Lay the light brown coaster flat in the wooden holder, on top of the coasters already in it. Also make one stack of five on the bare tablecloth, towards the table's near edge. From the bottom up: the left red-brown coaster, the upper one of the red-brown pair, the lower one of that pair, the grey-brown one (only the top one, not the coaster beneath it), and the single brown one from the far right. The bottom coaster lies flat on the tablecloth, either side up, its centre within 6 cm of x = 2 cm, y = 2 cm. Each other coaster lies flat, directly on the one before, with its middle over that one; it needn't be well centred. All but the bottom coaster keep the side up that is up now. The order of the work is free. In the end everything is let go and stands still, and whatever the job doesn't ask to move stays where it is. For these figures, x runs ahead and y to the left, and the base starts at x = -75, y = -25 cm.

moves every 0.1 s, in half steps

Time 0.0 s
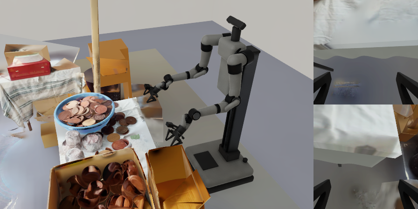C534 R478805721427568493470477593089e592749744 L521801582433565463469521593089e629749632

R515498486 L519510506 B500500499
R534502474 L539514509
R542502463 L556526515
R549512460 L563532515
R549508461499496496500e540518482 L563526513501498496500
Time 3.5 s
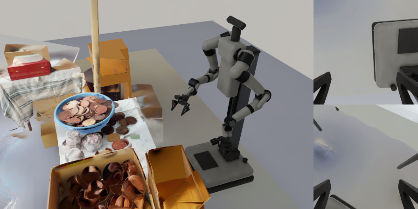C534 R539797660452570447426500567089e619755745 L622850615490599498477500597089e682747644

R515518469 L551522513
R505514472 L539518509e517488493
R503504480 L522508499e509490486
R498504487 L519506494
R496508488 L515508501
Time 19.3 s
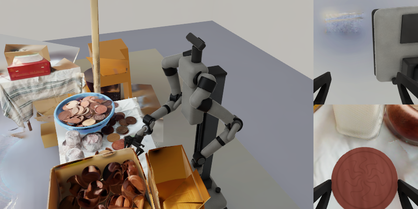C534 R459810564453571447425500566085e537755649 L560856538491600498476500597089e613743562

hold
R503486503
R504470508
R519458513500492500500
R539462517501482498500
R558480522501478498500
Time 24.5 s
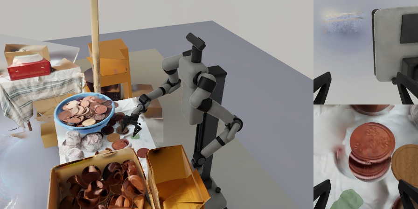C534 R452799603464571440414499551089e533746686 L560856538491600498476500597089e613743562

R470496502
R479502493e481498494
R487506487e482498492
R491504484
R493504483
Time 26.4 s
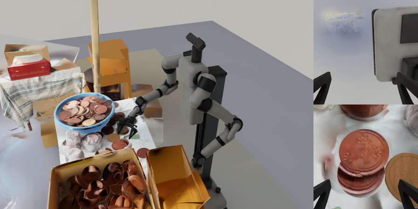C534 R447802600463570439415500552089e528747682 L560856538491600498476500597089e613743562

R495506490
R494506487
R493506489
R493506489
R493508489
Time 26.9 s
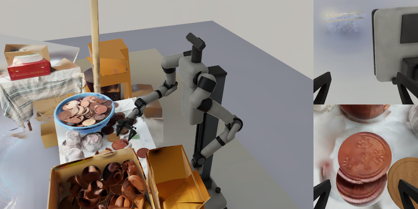C534 R445804597463570439415500552089e527747680 L560856538491600498476500597089e613743562

R493508489
R493506489
R494506487
R493508489
R493508489
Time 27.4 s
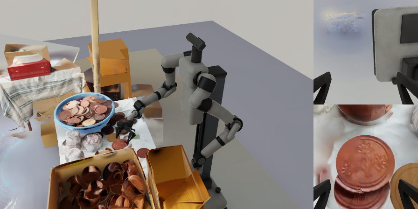C534 R444806594463570439415500552089e525748677 L560856538491600498476500597089e613743562

R493508489
R493506489
R493508489
R493508489
R496508488
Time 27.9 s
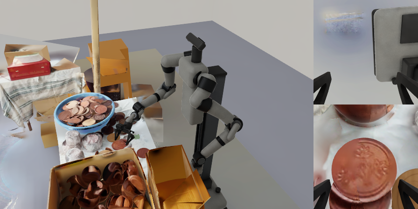C534 R442808592463570440415500552089e524748674 L560856538491600498476500597089e613743562

R497504491
R496502492
R494502492
R493502489
R494502487
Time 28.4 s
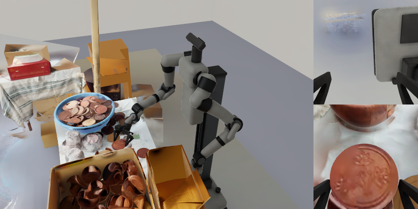C534 R441808589463570439415500553089e522749671 L560856538491600498476500597089e613743562

R499502491
hold
hold
hold
R501502503502500501495
R501502503502500501495
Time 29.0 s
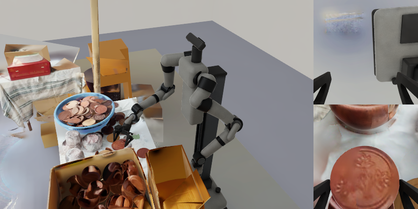C534 R440808588463570439415500552089e522749671 L560856538491600498476500597089e613743562

R502502501500502500495
R501502503500500500506
hold
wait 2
R503482505
R504464508
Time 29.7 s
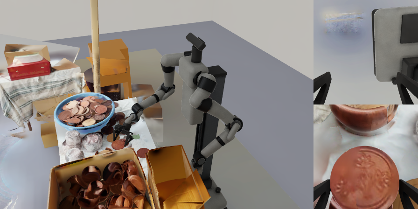C534 R440806588462570439415499552088e522748671 L560856538491600498476500597089e613743562

R524456504
R542458501501496498500
R559478492501494496500
R571496484503492497500
R575506477503492497500
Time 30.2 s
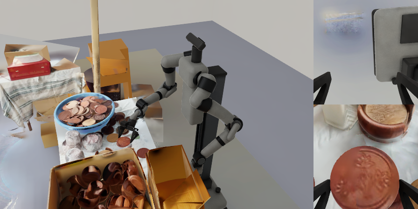C534 R452798585465569437412499548088e526748676 L560856538491600498476500597089e613743562

R568506479503492499500
R564506479503494499500
R566506478503494499500
R569506477501492498500
R566506478501492498500
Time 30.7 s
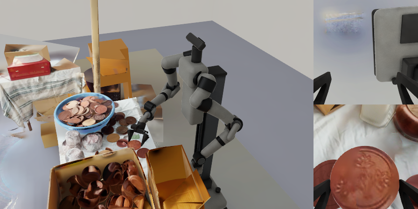C534 R469798577470570435409500542088e531749677 L560856538491600498476500597089e613743562

R559510480503494499500
R553510480502496501500
R540510488502496501500
R526518492
R516524497
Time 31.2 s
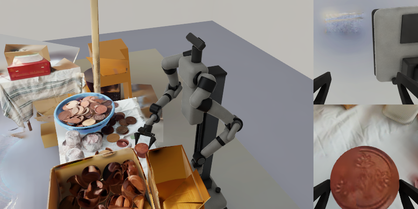C534 R479801574472570435407499538088e534750677 L560856538491600498476500597089e613743562

R514524496
R515518492
R509512492
R508512494500498500500
R506508496
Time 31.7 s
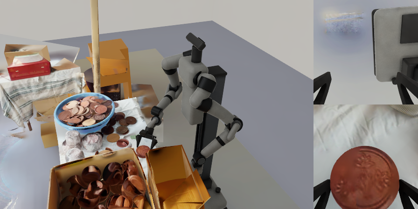C534 R482806573473571435407499537088e536750676 L560856538491600498476500597089e613743562

R504508495
R501510496
R501512498
R499506497
hold
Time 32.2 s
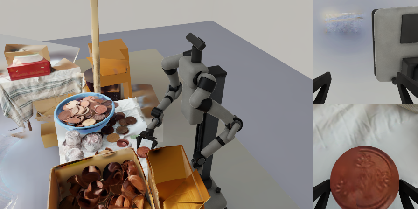C534 R482808573473571435407499537088e536750675 L560856538491600498476500597089e613743562

hold
hold
hold
R501500498498500499514
hold
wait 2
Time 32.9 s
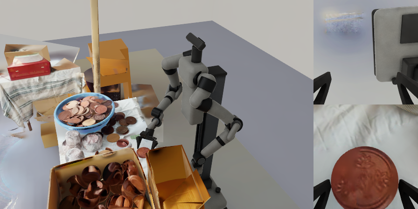C534 R482808573473570434407499537089e536750675 L560856538491600498476500597089e613743562

hold
hold
R501488504
R502476507
R496464520500510500500
R490468535503520499500
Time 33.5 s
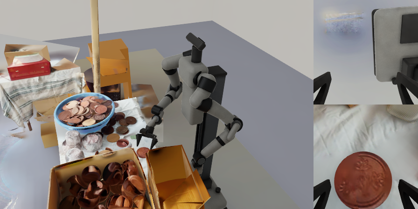C534 R481802574470569434409500541089e538750676 L560856538491600498476500597089e613743562

R482478549504530499500
R475486555503536499500
R470492558503540499500
R471494554501540498500
R469492549499538497500
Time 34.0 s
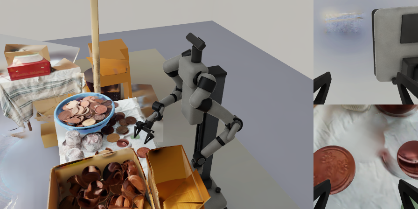C534 R473799588451570448427499568089e549752674 L560856538491600498476500597089e613743562

R468494552501538498500
R464494551501538498500
R466496545501538498500e554512440
R478498528500524500500e545508448
R482502515498520499500
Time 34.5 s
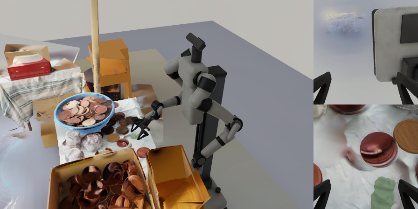C534 R465798598439570463448500586089e559755664 L560856538491600498476500597089e613743562

R473508516499522497500
R478506514500516500500e504504470 Le499500497
R482502511502512501500e501502477
R484504511502512501500
R489502509502508501500e494502494 Le500500500
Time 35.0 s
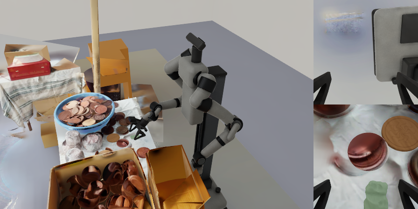C534 R461799600436570470459501591089e560756658 L560856537491600498476500597089e613743562

R488504504
R488508498
R485506499
R484504497499502502500
R482504496
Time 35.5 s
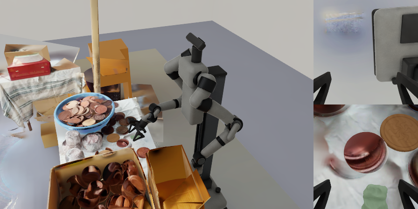C534 R459802600435571472460500592089e559756657 L560856538491600498476500597089e613743562

R484504497
R488500498
R492498499
R494496498
R496498499
R496496499
R496496501
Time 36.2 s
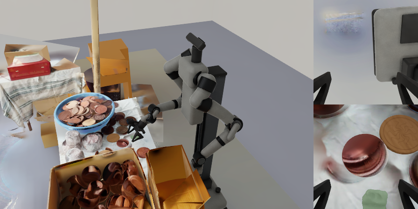C534 R457803600435571472460500592089e557756656 L560856538491600498476500597089e613743562

R496496501
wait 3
R496504499
R491508497
R487510494
R488508492
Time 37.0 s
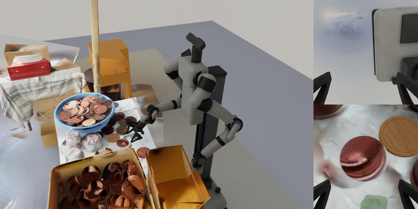C534 R455804599435571472460500592089e556756655 L560856538491600498476500597089e613743562

R488506492
R493504496e487500500 Le499500497
R492504497
R490508499
R490512499
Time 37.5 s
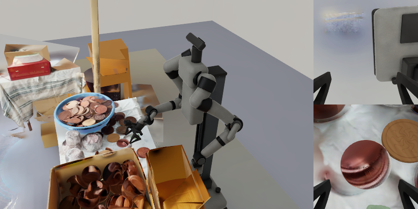C534 R453806598435570471460500592089e553757654 L560856538491600498476500597089e613743562

R488510498
R487506496
R486506497
R489508494
R489510496
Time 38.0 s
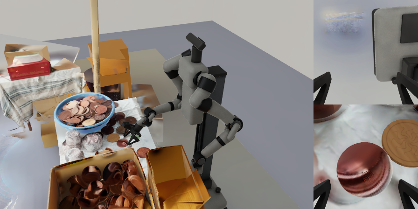C534 R451808597435571472460500592089e550757653 L560856538491600498476500597089e613743562

R487508494
R487508496e493500483
R487508494
R489510496
R495508496
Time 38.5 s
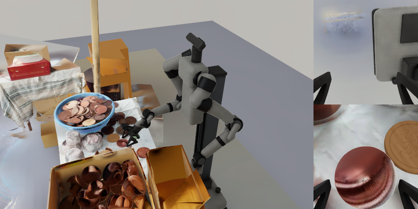C534 R448810595435571471460501592089e549757650 L560856538491600498476500597089e613743562

R491502497
R487502496
R488502498
R494502500
hold
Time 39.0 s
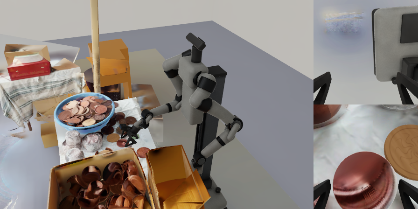C534 R446810595435570471460501592089e547757649 L560856538491600498476500597089e613743562

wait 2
R500502500502500501495
R500502500503500499495
R500500500501500498492
R500500500500500500492
R500500500500500500492
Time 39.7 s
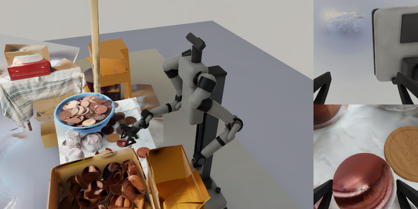C534 R446810594435570472460500592081e547757649 L560856538491600498476500597089e613743562

R502502501501500498492
R502502501501500498495
R500500500500500500506
hold
hold
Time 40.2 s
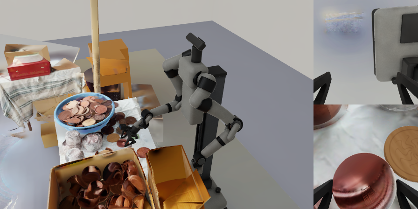C534 R446810594435570472460500592081e547757649 L560856538491600498476500597089e613743562

R506484502
R509468503
R522454497499490502500
R540454486500476500500
R556472477503468499500
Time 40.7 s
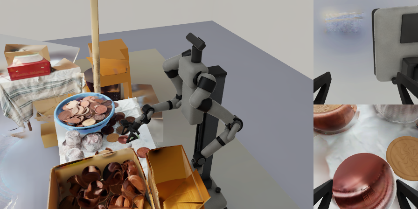C534 R450801593437570466452500588081e548757654 L560856538491600498476500597089e613743562

R559484469503466499500e513496542
R561492463501464498500e510494539
R558494465500466500500
R560498465502464501500
R559498463502464501500
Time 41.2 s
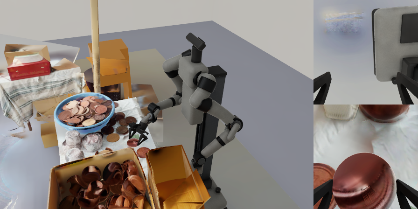C534 R466800583452571449427501569081e548755664 L560856538491600498476500597089e613743562

R550490464501464504500
R553490461499464502500
R550498464499466502500
R540498469499470504500
R530502479499478502500
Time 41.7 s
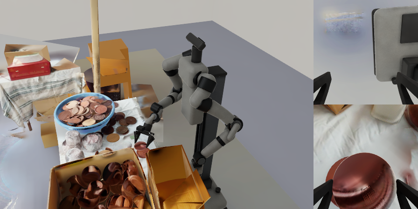C534 R477798574468571437411501546081e542753671 L560856538491600498476500597089e613743562

R523516487502484501500
R516520489499488502500
R513520492499492502500
R513516494499494502500
R513512492499492502500e487496506
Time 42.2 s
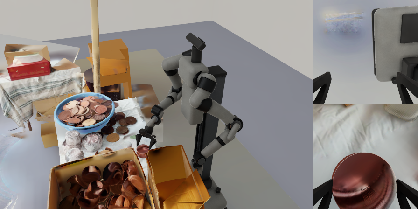C534 R481803572472571435408500540081e540752672 L560856538491600498476500597089e613743562

R511510493500494500500e485496506
R505512497
R503512497
R503512497
R501504498
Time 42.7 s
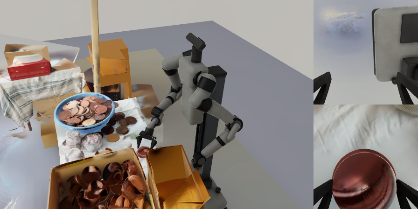C534 R482806572474572435407500537081e539752673 L560856538491600498476500597089e613743562

hold
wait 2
R501500498497500501514
R501500498497500501509
R503500499500500500507
hold
